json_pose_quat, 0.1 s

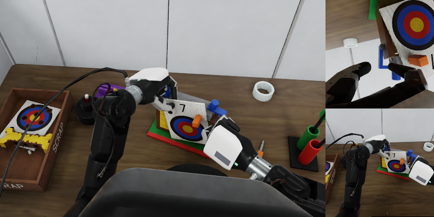R 441 -123 155, 89 -10 -45, 20 96 18, 29, tips -5 117 183, -5 165 178, -14 122 115, -33 124 111, -52 128 109. L 513 9 167, -6 -59 -80, 95 -29 14, 4, tips 9 133 173, 7 155 172, 17 123 114, 36 124 110, 55 128 108. Camera -3 21 815, 61 2 -79, 4 -100 0
{"right": {"position": [0.441, -0.123, 0.155], "rotation": [0.522, 0.134, 0.842, 0.025], "gripper": 0.029, "thumb": [-0.005, 0.117, 0.183], "index": [-0.005, 0.165, 0.178], "middle": [-0.014, 0.122, 0.115], "ring": [-0.033, 0.124, 0.111], "little": [-0.052, 0.128, 0.109]}, "left": {"position": [0.513, 0.009, 0.167], "rotation": [0.235, 0.775, 0.549, -0.208], "gripper": 0.004, "thumb": [0.009, 0.133, 0.173], "index": [0.007, 0.155, 0.172], "middle": [0.017, 0.123, 0.114], "ring": [0.036, 0.124, 0.110], "little": [0.055, 0.128, 0.108]}}

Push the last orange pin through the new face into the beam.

{"right": {"position": [0.439, -0.149, 0.132], "rotation": [0.514, 0.140, 0.846, 0.011], "gripper": 0.036, "index": [-0.005, 0.164, 0.178]}, "left": {"position": [0.513, 0.006, 0.171], "rotation": [0.242, 0.775, 0.545, -0.209], "gripper": 0.000, "index": [0.007, 0.155, 0.171]}}
